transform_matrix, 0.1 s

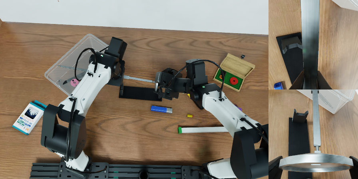R 352 -43 162, 34 74 -58, 93 -16 34, 76. L 380 129 163, 33 -8 -94, 93 -14 34, 14. Camera -23 57 933, 41 0 -91, 4 -100 2
right matrix: -0.159 0.927 0.340 0.352 0.653 -0.160 0.740 -0.043 0.740 0.340 -0.580 0.162; gripper: 0.076
left matrix: 0.157 0.931 0.330 0.380 0.987 -0.137 -0.081 0.129 -0.030 0.339 -0.940 0.163; gripper: 0.014

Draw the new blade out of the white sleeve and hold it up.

right matrix: -0.170 0.928 0.333 0.353 0.643 -0.151 0.751 -0.033 0.747 0.342 -0.571 0.166; gripper: 0.062
left matrix: 0.167 0.931 0.324 0.379 0.984 -0.140 -0.106 0.126 -0.053 0.337 -0.940 0.164; gripper: 0.000
